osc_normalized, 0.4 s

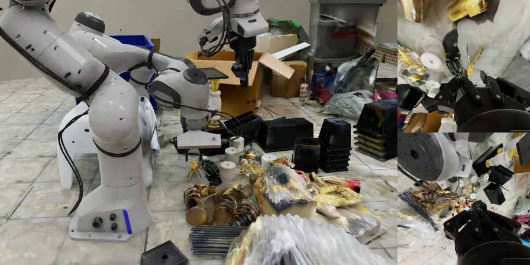R 357 -206 352, 14 26 -96, 53 80 29, 0. L 214 -107 66, 1 38 -93, -100 4 0, 45. Camera 113 -1140 575, 11 92 -37, 99 -12 0

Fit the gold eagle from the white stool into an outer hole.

[-0.001, 0.000, -0.001, 0.000, 0.000, 0.000, 0.99, 0.000, 0.000, 0.000, -0.004, 0.000, -0.001, 0.00]
